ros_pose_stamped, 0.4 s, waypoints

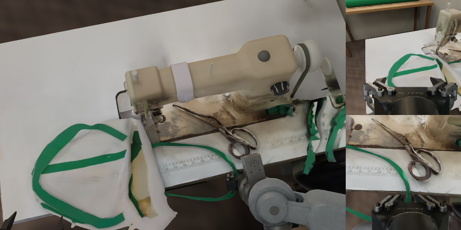R 323 -147 14, 42 1 -91, 4 -100 1, 16. L 300 332 192, 78 -24 -58, -30 -95 -2, 102. Camera 123 70 1162, 33 -8 -94, -23 -97 0
right_pose: {position: {x: 0.3229, y: -0.1469, z: 0.0139}, orientation: {x: -0.976, y: -0.021, z: -0.217, w: 0.002}}
right_gripper: {position: 0.0155}
left_pose: {position: {x: 0.3002, y: 0.3321, z: 0.1916}, orientation: {x: 0.877, y: -0.141, z: 0.454, w: 0.062}}
left_gripper: {position: 0.1018}

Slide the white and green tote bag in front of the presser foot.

right_pose: {position: {x: 0.3096, y: -0.1574, z: 0.0143}, orientation: {x: -0.976, y: -0.021, z: -0.216, w: 0.003}}
right_gripper: {position: 0.0000}
